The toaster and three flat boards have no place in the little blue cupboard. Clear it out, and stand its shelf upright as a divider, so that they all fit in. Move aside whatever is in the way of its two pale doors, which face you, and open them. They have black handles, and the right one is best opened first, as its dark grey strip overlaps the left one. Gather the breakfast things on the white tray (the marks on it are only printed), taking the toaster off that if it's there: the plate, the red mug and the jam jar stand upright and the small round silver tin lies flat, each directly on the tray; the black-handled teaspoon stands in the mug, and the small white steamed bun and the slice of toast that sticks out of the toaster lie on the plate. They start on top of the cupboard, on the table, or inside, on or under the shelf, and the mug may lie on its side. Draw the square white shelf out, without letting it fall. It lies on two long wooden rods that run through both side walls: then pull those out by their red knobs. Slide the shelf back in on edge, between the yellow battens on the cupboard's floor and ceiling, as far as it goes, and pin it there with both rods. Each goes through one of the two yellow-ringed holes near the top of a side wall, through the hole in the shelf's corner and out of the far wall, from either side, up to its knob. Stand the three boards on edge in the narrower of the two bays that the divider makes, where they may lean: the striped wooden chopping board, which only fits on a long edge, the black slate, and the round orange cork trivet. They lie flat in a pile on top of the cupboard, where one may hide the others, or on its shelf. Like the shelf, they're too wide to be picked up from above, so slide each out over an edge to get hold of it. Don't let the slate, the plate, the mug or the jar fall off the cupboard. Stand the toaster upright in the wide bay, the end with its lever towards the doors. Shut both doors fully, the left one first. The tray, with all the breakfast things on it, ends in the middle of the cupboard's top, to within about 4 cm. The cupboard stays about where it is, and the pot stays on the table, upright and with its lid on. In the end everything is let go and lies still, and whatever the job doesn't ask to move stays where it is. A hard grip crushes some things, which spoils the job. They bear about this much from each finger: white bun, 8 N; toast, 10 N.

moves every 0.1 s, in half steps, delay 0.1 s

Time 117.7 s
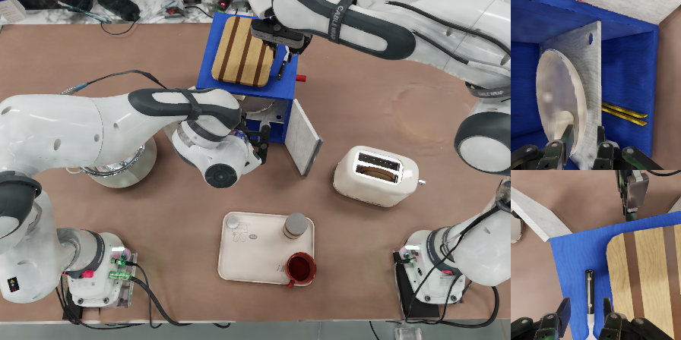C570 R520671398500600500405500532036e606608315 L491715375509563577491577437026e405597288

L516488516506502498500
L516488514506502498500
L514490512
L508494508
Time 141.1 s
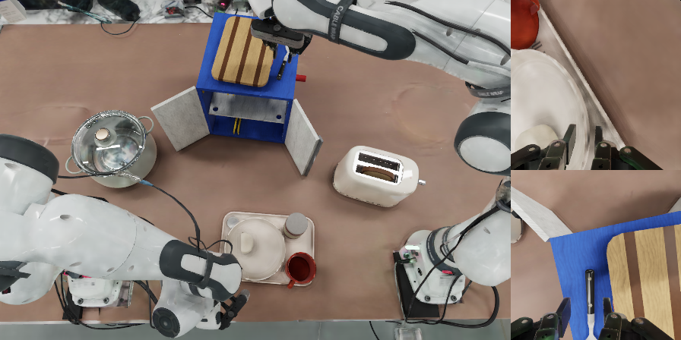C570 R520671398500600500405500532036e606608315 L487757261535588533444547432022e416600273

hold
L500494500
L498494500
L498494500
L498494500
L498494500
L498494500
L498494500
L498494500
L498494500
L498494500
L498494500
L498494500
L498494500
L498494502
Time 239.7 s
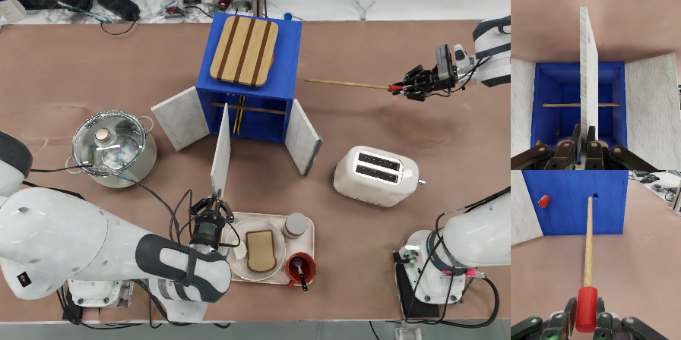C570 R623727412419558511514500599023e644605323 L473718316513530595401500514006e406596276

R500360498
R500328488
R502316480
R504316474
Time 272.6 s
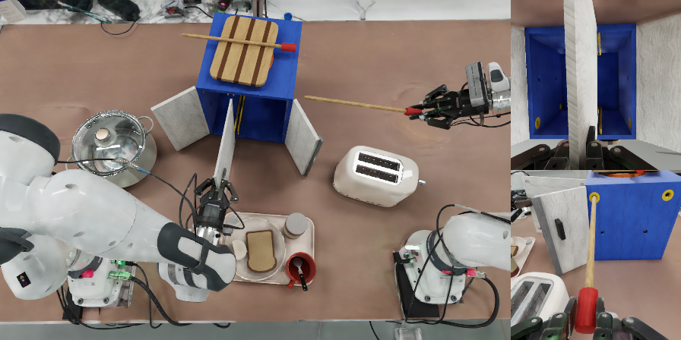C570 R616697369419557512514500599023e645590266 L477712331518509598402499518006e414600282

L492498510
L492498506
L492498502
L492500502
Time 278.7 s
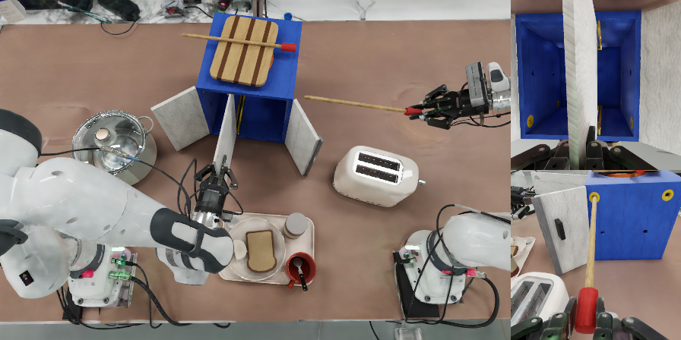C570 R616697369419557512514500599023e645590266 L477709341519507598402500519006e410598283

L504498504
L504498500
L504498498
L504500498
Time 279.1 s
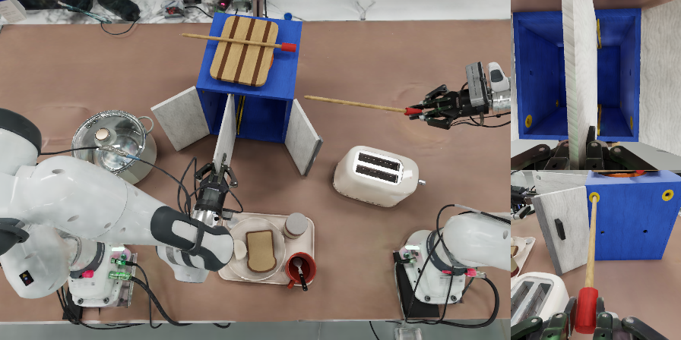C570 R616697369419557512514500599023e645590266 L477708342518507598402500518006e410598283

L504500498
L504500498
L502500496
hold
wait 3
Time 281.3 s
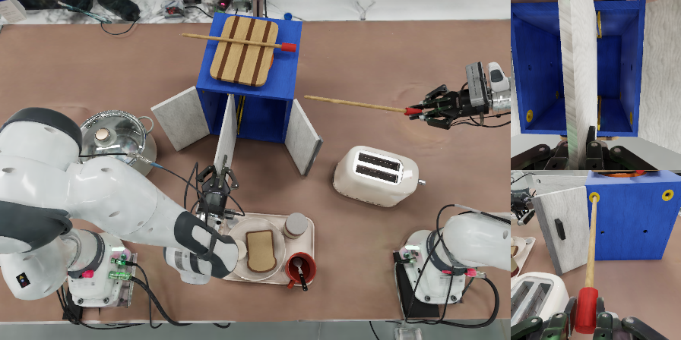C570 R616697369419557512514500599023e645590266 L477711342518496598402500518006e421605288

L500516502
L500516502
L500514502
L500512502
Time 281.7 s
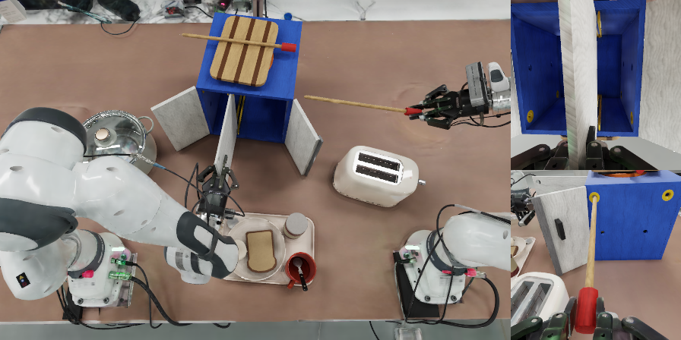C570 R616697369419557512514500599023e645590266 L478712342518494598402500518006e422606289

L498510502
L498510502
L498508502
L498508502
L498508502
L498508502
L498508502
L498508502
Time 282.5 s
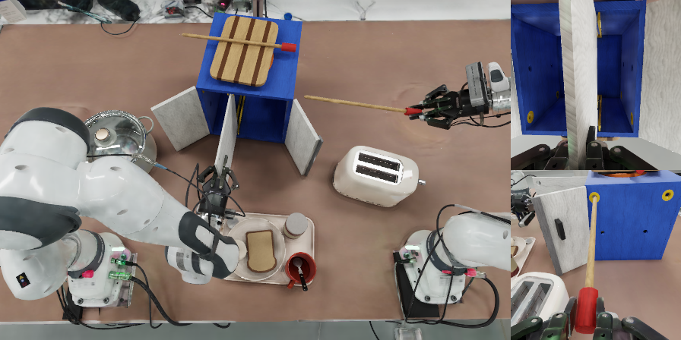C570 R616697369419557512514500599023e645590266 L478713342518495598402500518006e423607289

L498506502
hold
hold
hold
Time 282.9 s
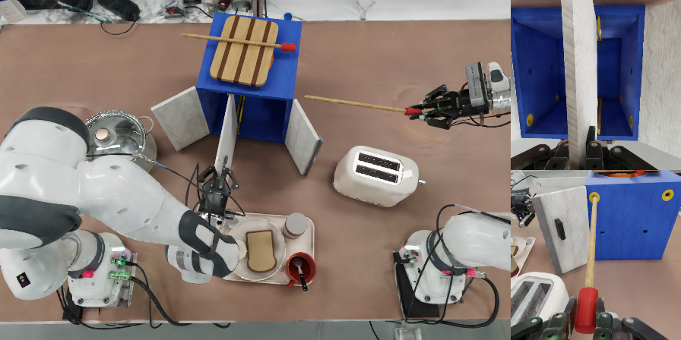C570 R616697369419557512514500599023e645590266 L477714342518496598402500518006e422607290

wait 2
L502496510
L504496522
L506494534502500500494
L506494540
L508492540504500500494
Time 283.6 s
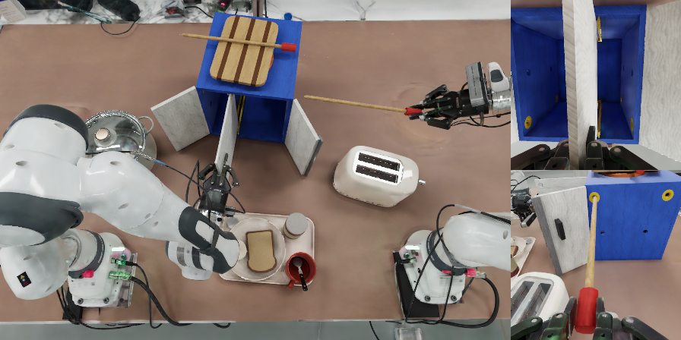C570 R616697369419557512514500599023e645590266 L478714346518497598402500518006e422607291

L508488540
L510488538
L510486538
L510484538506500502494
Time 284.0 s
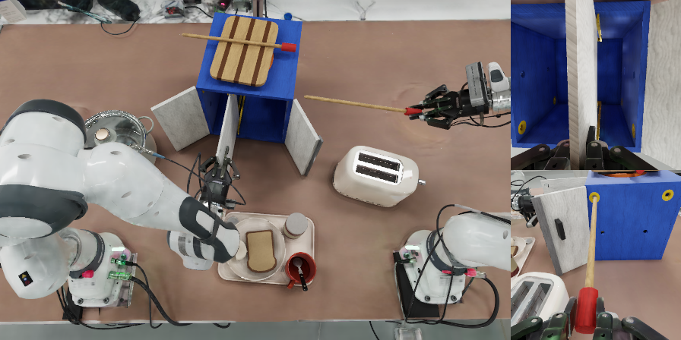C570 R616697369419557512514500599023e645590266 L478715352519496598402501519006e422607293

L510484538506500502494
L512482538506500502494
L512482538506498502494
L512480540506498502494
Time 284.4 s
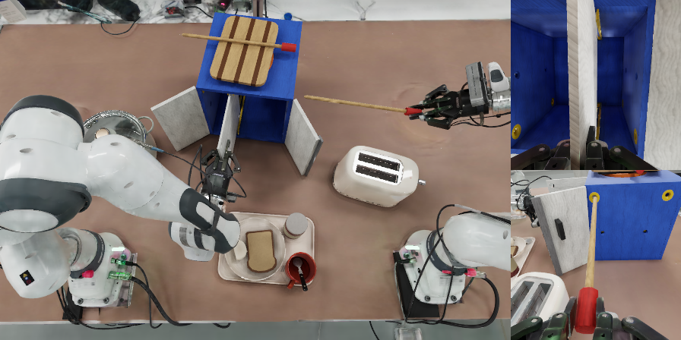C570 R616697369419557512514500599022e645590266 L479715357519496598402501519006e421608296

L513480544506498502494
L513480552506498502494
L513480558506498504494
L515482564506498504494
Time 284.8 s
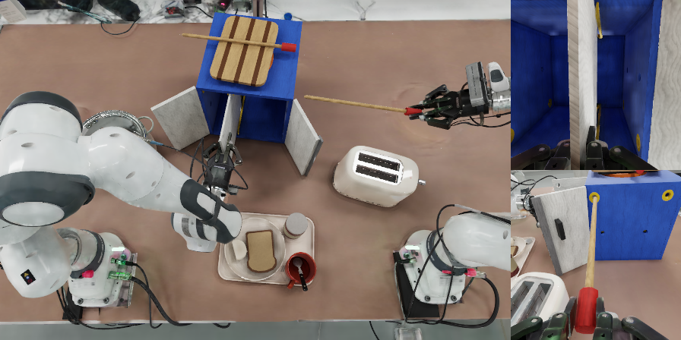C570 R616697369419557512514500599022e645590266 L480714364519495598402501519006e421608298

L515484568506498502494
L515484568
L515486568
L515488568
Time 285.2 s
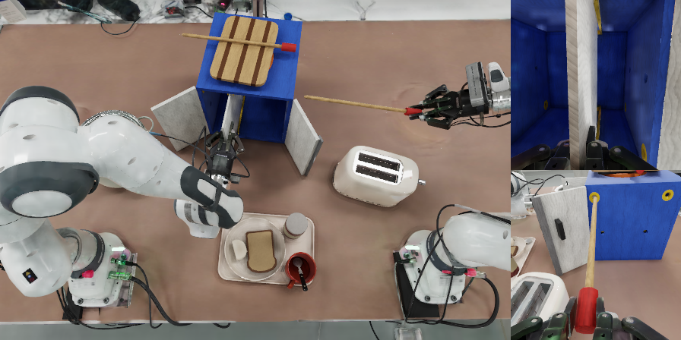C570 R616697369419557512514500599022e645590266 L482714373519494598402501519006e420609301

L513490570
L513490572
L513490572
L513490574
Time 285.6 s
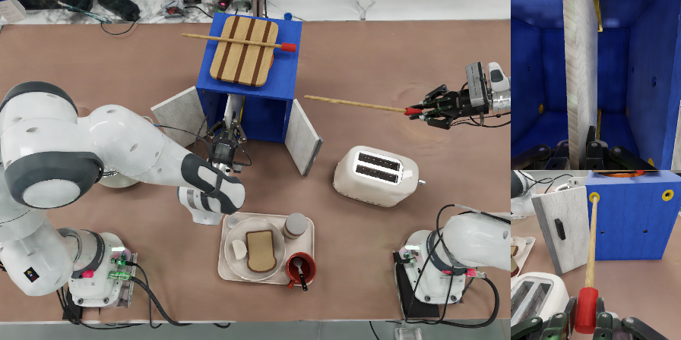C570 R616697369419557512514500599022e645590266 L483714383519494598402501519007e419610305

L513490574
L513490570
L513490566
L511490556
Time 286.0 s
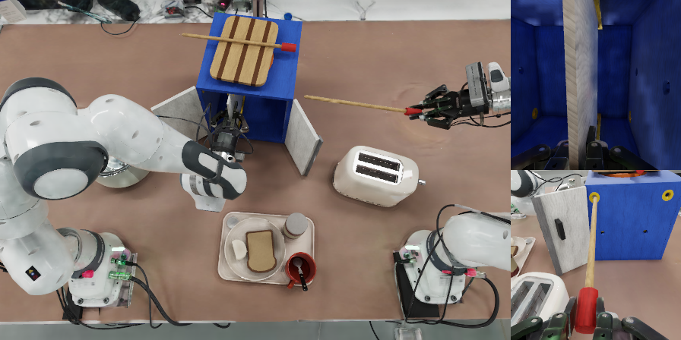C570 R616697369419557512514500599022e645590266 L484714392519494598402501519006e419612308

L509490546
L508490538
L508490534
L508490534
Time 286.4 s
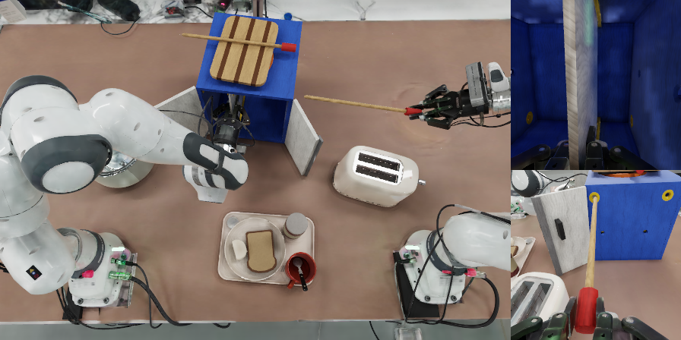C570 R616697369419557512514500599022e645590266 L485714397519494598402501519006e419613310

L508490536
L506490528
L506490528
L506490530
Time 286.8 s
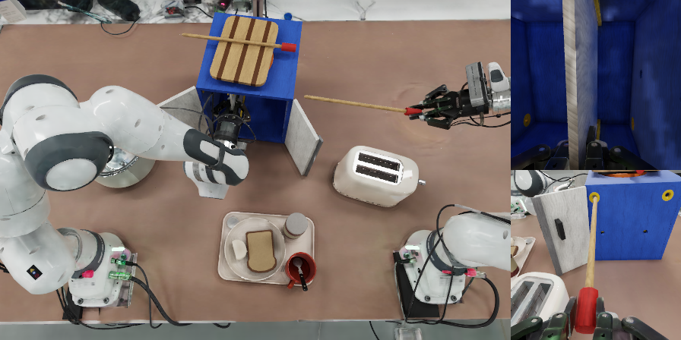C570 R616697369419557512514500599022e645590266 L485714399519494598402501519006e419614311

L508490534
L508490538
L509490544
L509490548
L509490548
L509490548
L509490548
L509490548
L509490548
L509490548
L509490548
L509490548
L506496528
L502500506
L502500506502500504524
L502500506502498504524
L502500506502500504524
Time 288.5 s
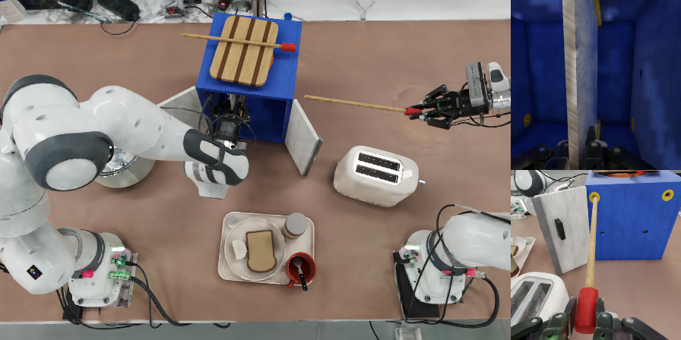C570 R616697369419557512514500599022e645590266 L485714400519494598402501519017e419614311

L504498504502500502513
L512490502
L514486500
L514484500
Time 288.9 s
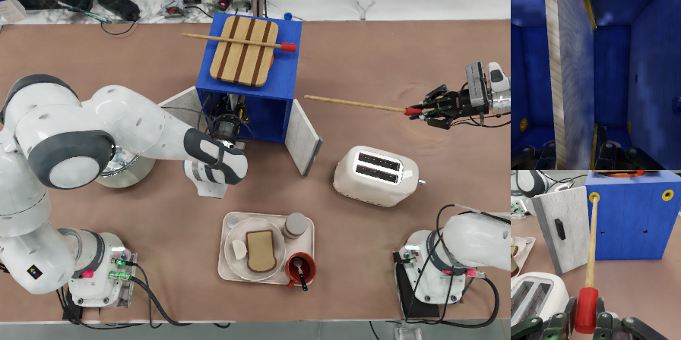C570 R616697369419557512514500599022e645590266 L484716400518494598402500518030e419614312

L514486500
L510486500
L508488500
L506490502
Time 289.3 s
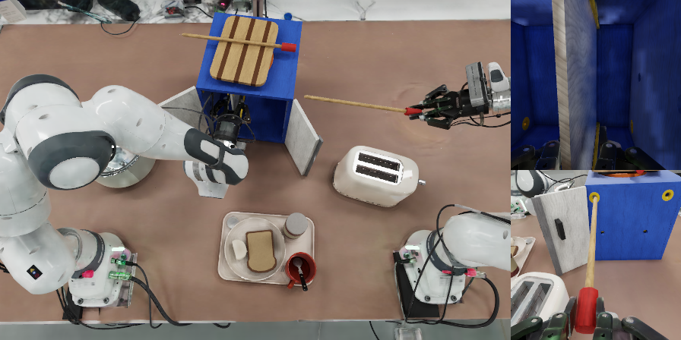C570 R616697369419557512514500599022e645590266 L485715400519494598402500519030e419614311

L504490502
L496488472
L491488442
L483486414
L475488418
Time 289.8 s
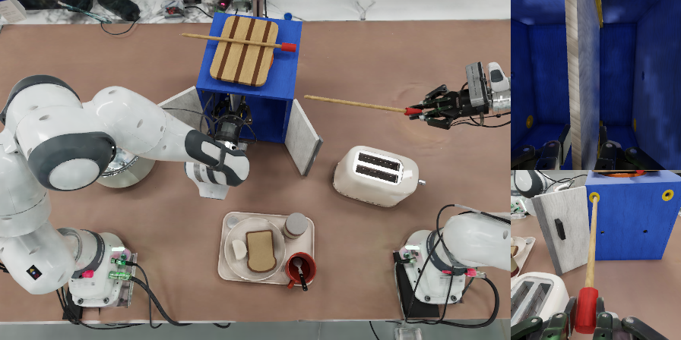C570 R616697369419557512514500599022e645590266 L487715397520493598402500520030e420614310

L467480406
L459468402
L453460393498498500500
L457462415
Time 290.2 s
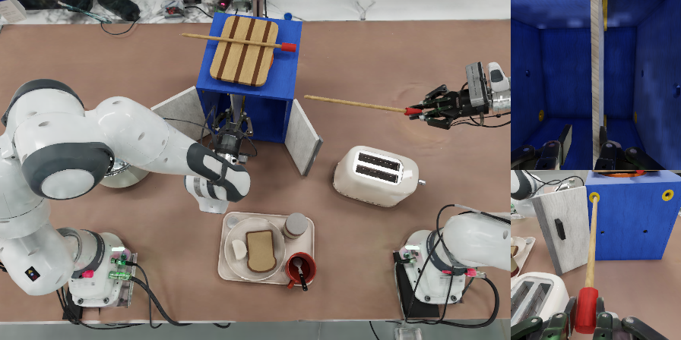C570 R616697369419557512514500599022e645590266 L487714385520494598402500520030e420612306

L461430412496504502500
L465400406494508502500
L467378394490512502500
L467360384490514504500
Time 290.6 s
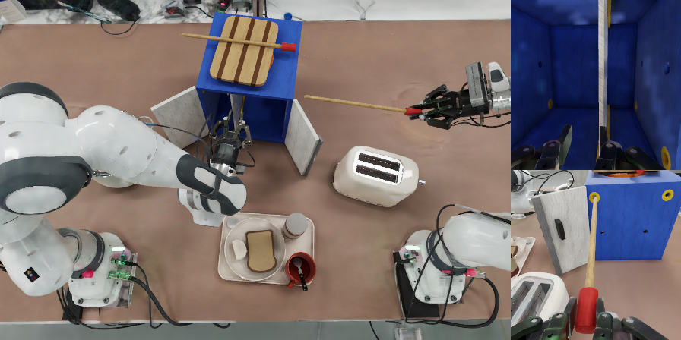C570 R616697369419557512514500599022e645590266 L488706375524497597403500524030e413604297

L459390410492510504500
L453428439496504502500
L450470467
L454502483
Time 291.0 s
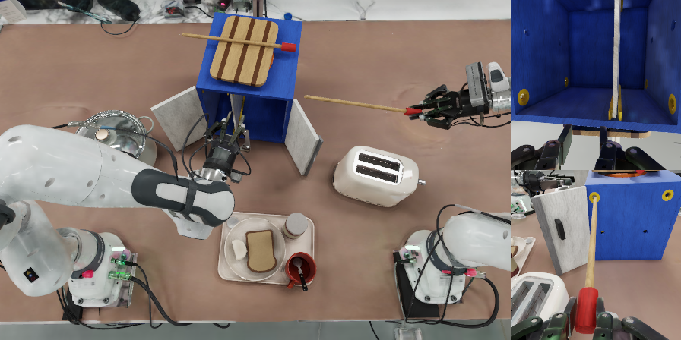C570 R616697369419557512514500599022e645590266 L487690365529499596404501529030e401595284

L462516490498496504500
L468516492
L474508492
L484500494
